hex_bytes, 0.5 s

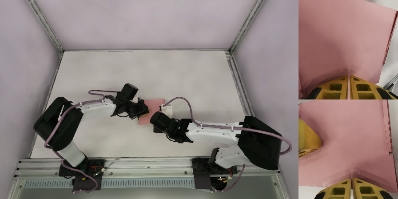R 49 798 321, -27 78 56, 96 26 9, 0. L -11 801 371, 66 74 12, 73 -67 14, 0. Camera 852, 0 87 49, 100 0 0

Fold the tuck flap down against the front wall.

7E78288A27F99AB7F6FFF8138157FF7D1819817FFF
